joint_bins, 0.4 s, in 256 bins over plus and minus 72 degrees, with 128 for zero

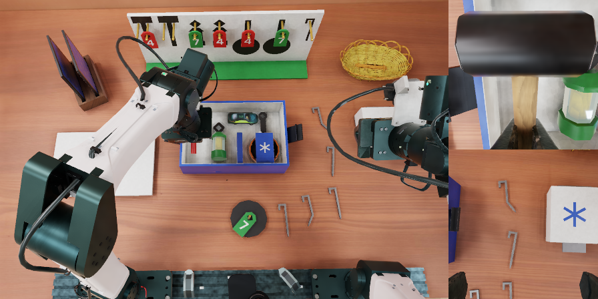R joints -3 65 62 -56 -2 -4, 279 -259 216, 50 2 -87, 3 -100 0, 81. L joints -25 106 77 -56 1 -24, 325 103 92, 7 -5 -100, -1 -100 5, 11. Camera 56 26 795, 32 1 -95, -1 -100 -1

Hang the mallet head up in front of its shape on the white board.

128 128 128 128 128 128 214 129 108 104 165 114 131 0
